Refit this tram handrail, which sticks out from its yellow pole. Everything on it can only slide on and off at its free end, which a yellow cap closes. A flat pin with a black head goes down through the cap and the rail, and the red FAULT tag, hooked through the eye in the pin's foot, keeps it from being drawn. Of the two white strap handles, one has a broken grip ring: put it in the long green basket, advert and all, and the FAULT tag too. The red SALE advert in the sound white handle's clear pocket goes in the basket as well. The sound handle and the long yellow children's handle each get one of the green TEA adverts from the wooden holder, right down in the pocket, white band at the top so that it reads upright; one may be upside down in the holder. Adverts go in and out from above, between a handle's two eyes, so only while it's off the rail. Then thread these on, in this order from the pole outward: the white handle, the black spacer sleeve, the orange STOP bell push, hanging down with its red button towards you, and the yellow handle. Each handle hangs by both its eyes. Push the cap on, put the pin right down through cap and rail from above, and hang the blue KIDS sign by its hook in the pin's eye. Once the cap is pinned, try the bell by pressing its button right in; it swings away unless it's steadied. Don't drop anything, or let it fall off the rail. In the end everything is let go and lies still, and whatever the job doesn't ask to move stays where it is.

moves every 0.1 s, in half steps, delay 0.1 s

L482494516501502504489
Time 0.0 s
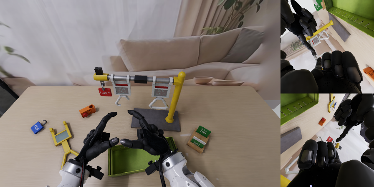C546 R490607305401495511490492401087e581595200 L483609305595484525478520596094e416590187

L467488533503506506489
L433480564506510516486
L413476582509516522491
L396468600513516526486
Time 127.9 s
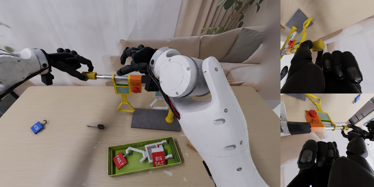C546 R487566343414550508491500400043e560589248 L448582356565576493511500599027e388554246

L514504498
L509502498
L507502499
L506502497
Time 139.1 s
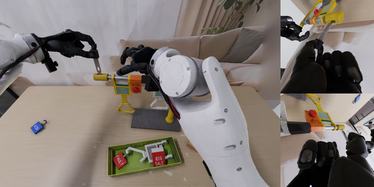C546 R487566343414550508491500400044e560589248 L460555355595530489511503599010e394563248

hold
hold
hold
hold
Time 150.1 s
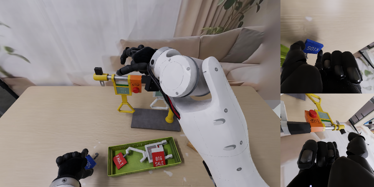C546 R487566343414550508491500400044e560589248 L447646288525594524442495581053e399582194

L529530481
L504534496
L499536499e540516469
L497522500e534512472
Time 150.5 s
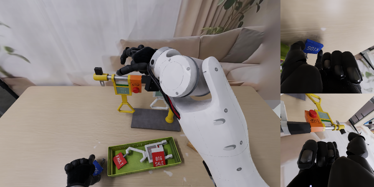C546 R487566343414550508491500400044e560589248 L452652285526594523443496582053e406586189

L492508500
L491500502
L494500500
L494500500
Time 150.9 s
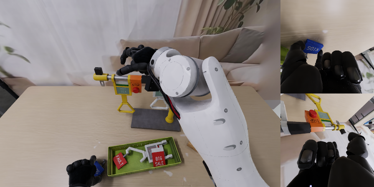C546 R487566343414550508491500400044e560589248 L451653285526594524442496581053e409587186

L496500501
hold
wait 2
L497500500501500501517
L497500500501500501517
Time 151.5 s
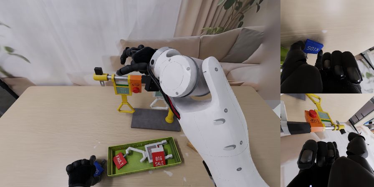C546 R487566343414550508491500400044e560589248 L451653285526594524442496581053e410587186

L500498500500500500515e525504474
L501492501e534506466
L500474497
L500454500501502501500
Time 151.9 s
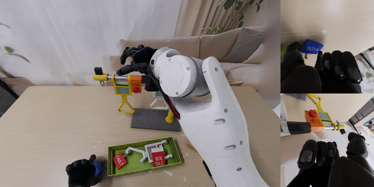C546 R487566343414550508491500400044e560589248 L450652285526594523441496581063e411586182

L501444504506524503500e480476475
L501448504507544505500e453458475
L493466501508556509500
L491478502511564512500
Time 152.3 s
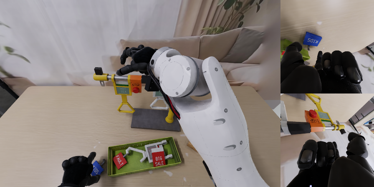C546 R487566343414550508491500400044e560589248 L451643285529594520464492593063e403579181

L491486502509566513500
L491488502508564512500
L491488502508564512500
L491490502509564513500
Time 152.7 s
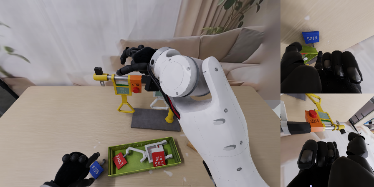C546 R487566343414550508491500400044e560589248 L451640285530595511510485598063e388567187

L491490502511566512500
L493490504509566510500
L491492505508564512500
L493492507509564510500
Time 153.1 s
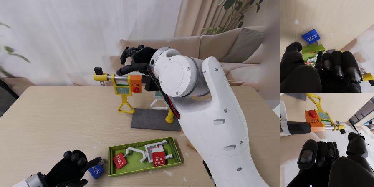C546 R487566343414550508491500400044e560589248 L450638285527596504554481582063e380558197

L494492505509564510500
L494492505508564512500
L497492506507564510500
L497492508508564509500
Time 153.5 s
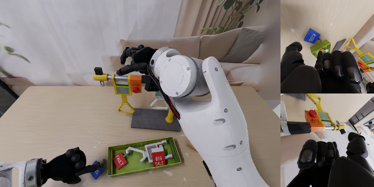C546 R487566343414550508491500400044e560589248 L449637285520598499586483547063e379558207

L501492510508562509500
L502492511508562509500
L505494509508562509500
L507496510508562509500
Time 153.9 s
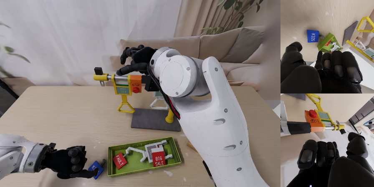C546 R487566343414550508491500400044e560589248 L449636285513599498599488503063e382563219

L512502508505560509500
L518508511505556509500
L519508509505544506500
L517508506504532504500e519492556
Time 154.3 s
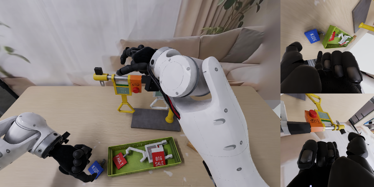C546 R487566343414550508491500400044e560589248 L451638286506600498593494465063e387566232

L508506503501516501500e507488534
L503504500500506503500
hold
hold
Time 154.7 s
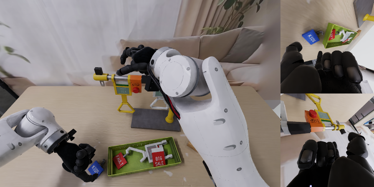C546 R487566343414550508491500400044e560589248 L452638287505600499591495459063e389565237

hold
hold
hold
hold
hold
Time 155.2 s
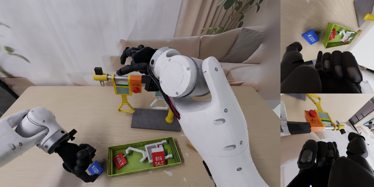C546 R487566343414550508491500400044e560589248 L452639287504600499591495458063e389565237

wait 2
L505514506500504500500
L512528513
L515538516501506499500
L513540515501506499500e522502536
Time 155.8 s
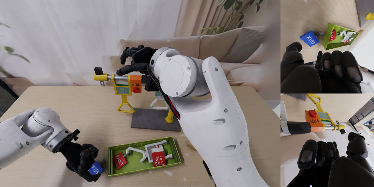C546 R487566343414550508491500400044e560589248 L454643288504600499590495456063e392567240

L509536510e517494533
L500534508
L498530504
L500528503
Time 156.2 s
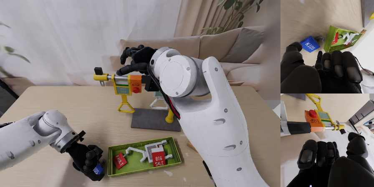C546 R487566343414550508491500400044e560589248 L456649290505600498589495455063e395567245

L499518501501502501483e505492514
L497510500501502501483e499484514
L496504501501502501460
L494504500501500501460
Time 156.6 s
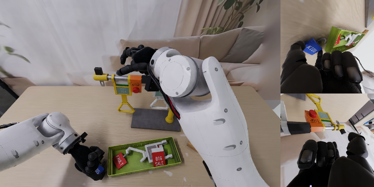C546 R487566343414550508491500400044e560589248 L456651289504600498589495454052e396567246

L494504500501500499460
L494504500501500499460
L494504500
L496504498
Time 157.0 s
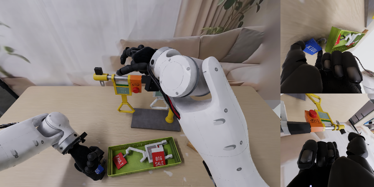C546 R487566343414550508491500400044e560589248 L456651289505600499589495454052e396566246

L496504498
L497504500
L497504500
L497502500
L497502500
L497504500
L497504500
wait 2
L497482500
L497460500
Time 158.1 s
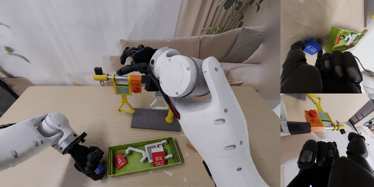C546 R487566343414550508491500400044e560589248 L455651289505600499589495454052e394565245

L498436515509496498490
L501424534517494492490
L489426565535486485490e459456475
L485432590551482478490e460460468
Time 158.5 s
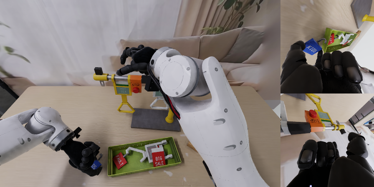C546 R487566343414550508491500400044e560589248 L454639296510599512591496459052e389560242

L477436599558480477490
L484434601558480474490
L487434607558478474490
L489434610558478474490
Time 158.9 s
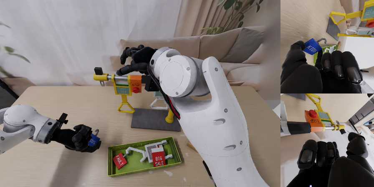C546 R487566343414550508491500400044e560589248 L450627317520582553596496471052e384557237

L493436614556478473490
L497438619556478473490
L503440619558478474490
L503440619556478476490
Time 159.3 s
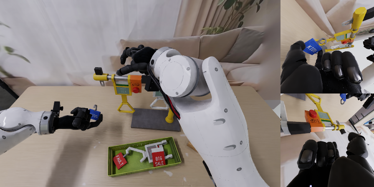C546 R487566343414550508491500400044e560589248 L448615341521549585598488483052e388562239

L507446605548482478490
L510450594542484481490
L531450564530488486490
L551452538517492489490
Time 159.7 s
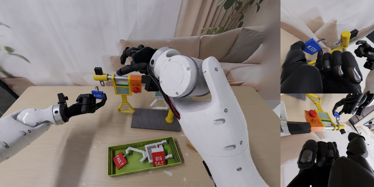C546 R487566343414550508491500400044e560589248 L451607358514521597597480490052e397569245

L557458513509498495490
L554466502e506512495
L531478499e505510493
L511486501
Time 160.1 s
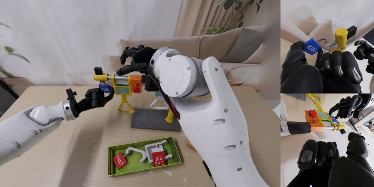C546 R487566343414550508491500400044e560589248 L460602359514516598597479490052e399571246

L503492503
L503494503
L503494503
L503494503
L503494500
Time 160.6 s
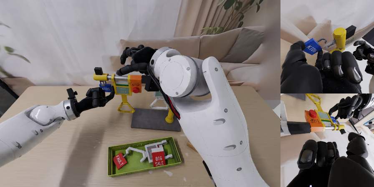C546 R487566343414550508491500400044e560589248 L460601359514516598597478490052e400571246

L503496500
hold
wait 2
L499496499
L499492496
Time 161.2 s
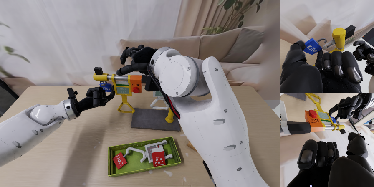C546 R487566343414550508491500400044e560589248 L460601359514516598597478490052e399571245

L498494489
L498498483
L498502480
L500502479
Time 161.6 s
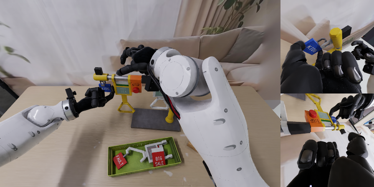C546 R487566343414550508491500400044e560589248 L460600357514516598597478490052e397571243

L500502479
L500502479
L499510487
L500518494
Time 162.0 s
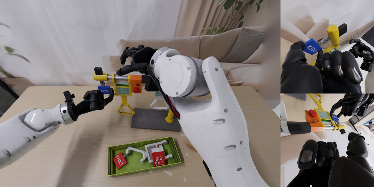C546 R487566343414550508491500400044e560589248 L460600353514517598597478490052e396570241

L500514497
L500506497
hold
hold
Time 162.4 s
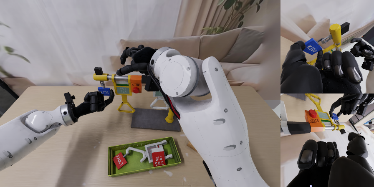C546 R487566343414550508491500400044e560589248 L459602354514517598597478490052e396571241

hold
hold
hold
hold
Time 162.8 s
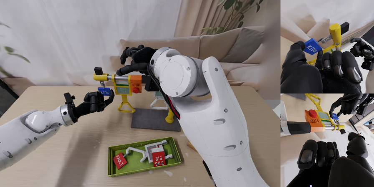C546 R487566343414550508491500400044e560589248 L459602353514516598597478490052e396571241

hold
hold
R511508506498500486500 L501500499500502500514
R521514511497500470500 L500500497500502500512
R536522524498500450500 L500498497500500500511
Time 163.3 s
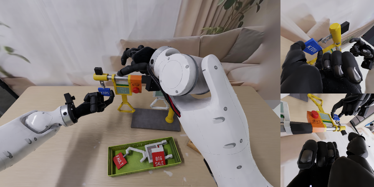C546 R490567344419558507490499400044e561586252 L459602353514517598597478489056e395571241

R543528529496498436500 L499496496
R545530532495498432500 L497496476
R542530532494498435500 L493494457
R526538525497500452500 L505494444500500503496
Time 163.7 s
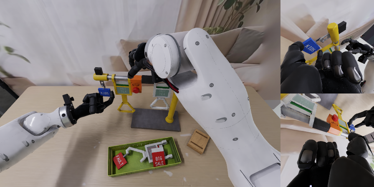C546 R498574350453588504491500400044e565576262 L459601349514516598597478489057e393570238

R511546517497500467500 L520494439503500506500
R494552505496500484500 L562498455508500509482
R486548502 L590504474512498513483
R490528501500500500479 L614504485512498513475
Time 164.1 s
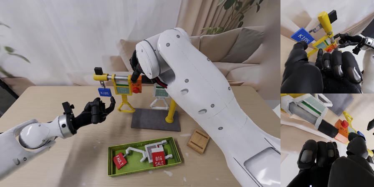C546 R499582352466594503491500400044e564573266 L468600341512510599598486490038e391570233

R497512500500500500479 L617506485513498515484
R500500500500500500467 L608504488514498512482
R500502500500500500477 L595506489511498512490
R500502500500500500479 L570504493508500509490
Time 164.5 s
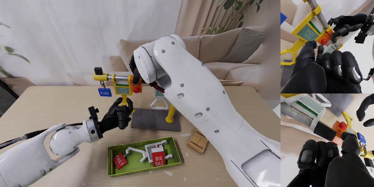C546 R498584352466594503491500400026e564573265 L489602339508502600600495492006e397574238

R500502500500500500479 L554502494507502510495
R500502500500500500479 L526504498503500506500
L510502499
hold
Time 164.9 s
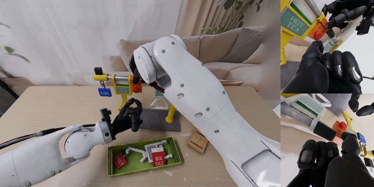C546 R498584352466594503491500400026e564574265 L496602338509500600600499491000e399571245

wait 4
L504486516
L506472530
L504468537
L501472537503500500500e507470537
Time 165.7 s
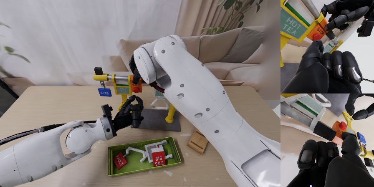C546 R498584352466594503491500400025e564574265 L497599342509500600600499491000e400570248

L500486530e505466538
L503492524
L505498520
L503498519
